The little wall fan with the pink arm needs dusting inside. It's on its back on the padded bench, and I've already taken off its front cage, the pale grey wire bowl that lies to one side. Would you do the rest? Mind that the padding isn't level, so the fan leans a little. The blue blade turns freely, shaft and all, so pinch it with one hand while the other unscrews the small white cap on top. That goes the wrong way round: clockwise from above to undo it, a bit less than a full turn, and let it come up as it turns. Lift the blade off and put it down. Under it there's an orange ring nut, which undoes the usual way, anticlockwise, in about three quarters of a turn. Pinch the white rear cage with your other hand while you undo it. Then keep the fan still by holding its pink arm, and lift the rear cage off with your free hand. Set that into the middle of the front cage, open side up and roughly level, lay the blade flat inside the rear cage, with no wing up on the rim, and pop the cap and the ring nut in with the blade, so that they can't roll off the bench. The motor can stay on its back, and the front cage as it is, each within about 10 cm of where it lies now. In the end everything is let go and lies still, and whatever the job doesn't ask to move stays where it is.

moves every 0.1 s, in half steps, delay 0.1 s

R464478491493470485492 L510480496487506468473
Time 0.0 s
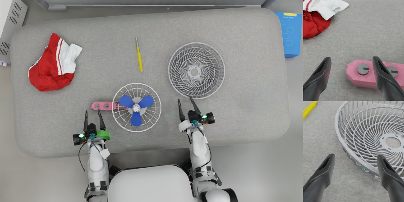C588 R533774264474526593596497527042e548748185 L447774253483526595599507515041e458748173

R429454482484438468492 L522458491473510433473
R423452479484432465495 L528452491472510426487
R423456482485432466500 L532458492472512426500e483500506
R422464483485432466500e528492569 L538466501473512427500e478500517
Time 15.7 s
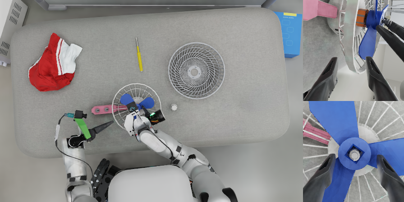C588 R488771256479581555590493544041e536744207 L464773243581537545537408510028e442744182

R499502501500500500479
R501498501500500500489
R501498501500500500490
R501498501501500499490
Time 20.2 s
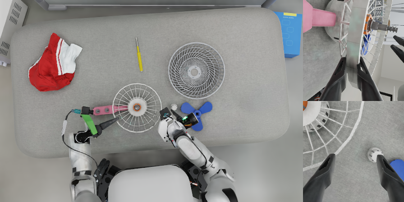C588 R513768251474580555586493551041e556746197 L470776246582536544536407509011e446745186

R407494505499504501500
R408494506499506499500
R408494506499506499500
R445496503
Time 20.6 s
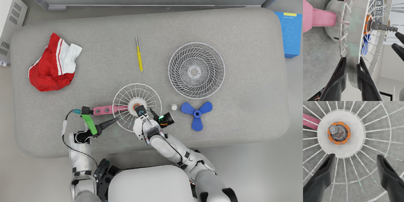C588 R493767253478581555588493546041e540746203 L470776246582536544536407509011e446745186

R486496500
hold
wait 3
R500524506497500500500
R500548514
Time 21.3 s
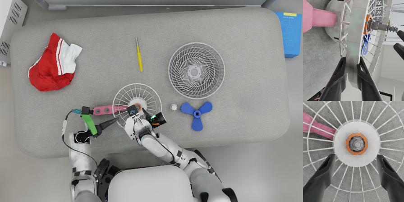C588 R489767253478581555589493546041e535745204 L470776246582536544536407509011e446745186

R499548513496502499500
R497540509
R495532509
R497528509e500494517
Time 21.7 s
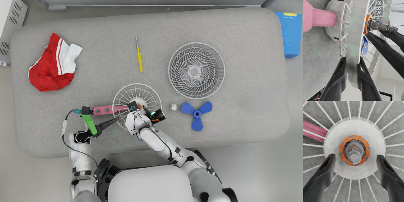C588 R489777256479582553589493545041e534744205 L470776246582536544536407509011e446745186

R497514506499500501479e506494517
R503504503500500500479
R500500500500500500489
R500500500500500500491
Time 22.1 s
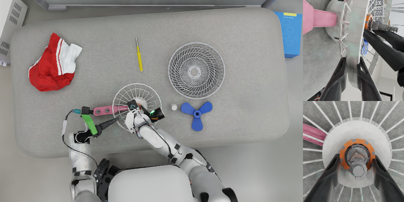C588 R488779256478582553589494545030e535743208 L470776246582536544536407510011e446745186

R500500500500500500491
R501500501500500500491
R504500504501456496490
R507498507500410492490
R506498506500400489490
R503498506501402487490
